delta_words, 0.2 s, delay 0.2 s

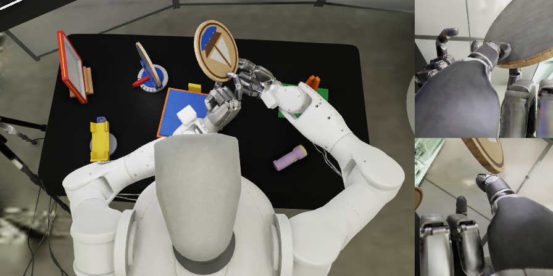R 79 942 550, -82 -53 21, 45 -83 -33, 31, tips -43 -76 199, -41 -115 199, -22 -79 98, -2 -81 91, 17 -86 81. L 50 881 476, -2 -23 97, 70 -70 -15, 8, tips -38 88 190, -39 104 191, -24 80 97, -4 80 92, 15 86 82. Camera 1218, 0 95 31, 100 0 0

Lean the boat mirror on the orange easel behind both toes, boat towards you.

R right 17 up 29 near 1 tipnear 16 cw 3 tipleft 19 open 2t500500500i500501500r500500500 L right 0 tipaway 0 close 8t500500500i500501500
